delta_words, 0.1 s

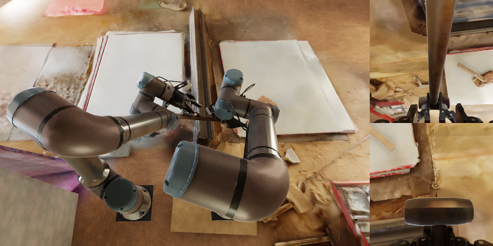R 176 851 514, 0 100 -2, -13 -2 -99, 22. L 51 784 530, 79 60 -10, 13 0 99, 51. Camera 1069, -2 86 51, 100 2 0

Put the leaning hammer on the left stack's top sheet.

R right 0 close 22 L right 12 down 9 near 1 close 1
